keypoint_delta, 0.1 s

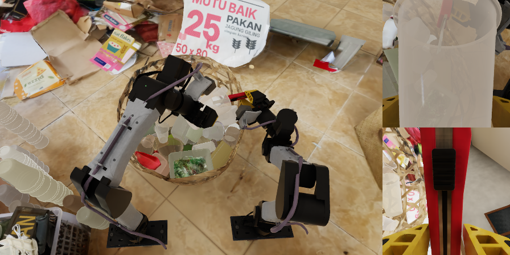R 177 641 544, -55 -8 83, 34 -93 13, 30. L 22 582 434, 57 77 29, 65 -21 -73, 77. Camera 1089, -2 84 54, 100 3 0

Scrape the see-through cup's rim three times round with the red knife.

R503501498504496502500503500 L500500500497501503503499497
